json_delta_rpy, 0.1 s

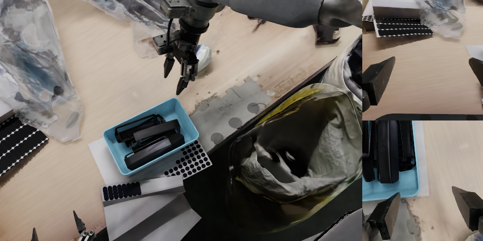R 548 -208 99, -12 43 -90, 98 -11 -19, 67. L 410 203 108, 94 -17 -30, -18 -98 -1, 88. Camera 133 59 961, 33 -24 -91, -58 -81 0

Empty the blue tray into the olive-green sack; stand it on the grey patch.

{"right": {"position": {"x": -2.2, "y": 3.3, "z": -0.4}, "rotation": {"roll": -0.6, "pitch": 0.7, "yaw": 0.3}, "grip": 0.77}}
